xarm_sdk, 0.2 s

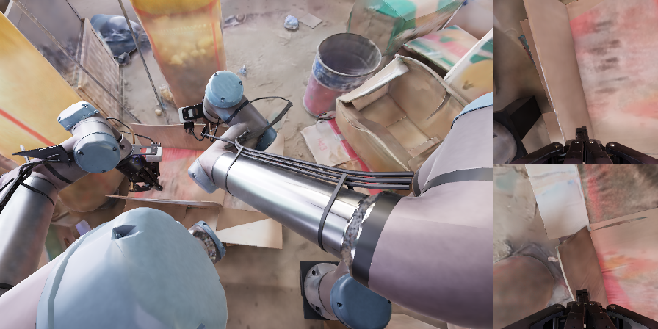R 507 155 355, 34 32 -89, -92 33 -23, 0. L 291 317 298, -25 -28 -93, 95 -27 -17, 1. Camera 82 0 945, 42 3 -91, 3 -100 -1
right.set_servo_cartesian([507.3, 155.4, 355.5, -165.6, 23.7, -103.9])
right.set_gripper_position(2)
left.set_servo_cartesian([290.9, 316.6, 297.5, -169.6, 19.2, 77.6])
left.set_gripper_position(7)

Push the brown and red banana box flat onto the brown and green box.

right.set_servo_cartesian([508.4, 166.2, 334.5, -165.5, 23.8, -103.9])
right.set_gripper_position(0)
left.set_servo_cartesian([295.1, 316.5, 294.5, -167.2, 21.5, 76.9])
left.set_gripper_position(5)
